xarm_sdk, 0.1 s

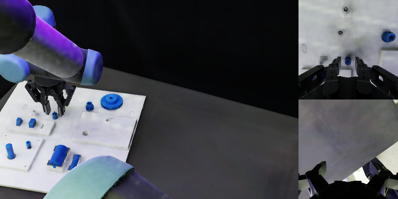R 328 -248 311, -1 1 -100, -67 -75 0, 85. L 505 427 38, 1 0 -100, 16 -99 0, 30. Camera -317 -148 911, 71 26 -66, 34 -94 0
right.set_servo_cartesian([327.6, -248.4, 310.6, 179.8, 0.9, -41.8])
right.set_gripper_position(850)
left.set_servo_cartesian([505.0, 426.7, 37.8, 180.0, -0.5, 9.3])
left.set_gripper_position(297)

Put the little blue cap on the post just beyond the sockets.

right.set_servo_cartesian([327.5, -248.4, 310.5, 179.8, 0.9, -41.8])
left.set_servo_cartesian([502.0, 426.7, 31.5, 180.1, -0.1, 9.2])
left.set_gripper_position(296)
